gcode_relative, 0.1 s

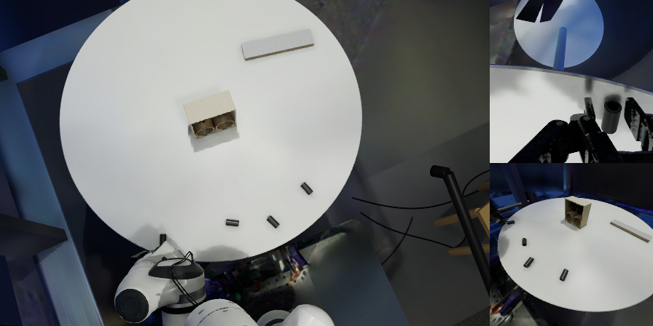R 343 197 29, 33 -13 -93, 37 93 0, 34. Camera 203 19 1212, 23 -10 -97, -38 -92 0

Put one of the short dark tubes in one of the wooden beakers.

G91 G1 X0.0 Y0.0 Z0.0 A0.0 B0.0 C0.0 S34.0
